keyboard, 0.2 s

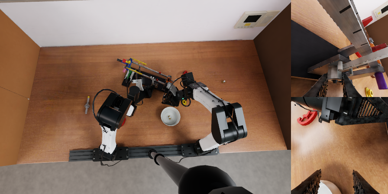R 114 857 264, -74 67 -4, 32 41 85, 39. L 47 893 363, 68 33 65, 61 -75 -26, 16. Camera 949, 0 95 31, 100 0 0

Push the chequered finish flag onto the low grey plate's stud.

L> s1 k1 l2 x16
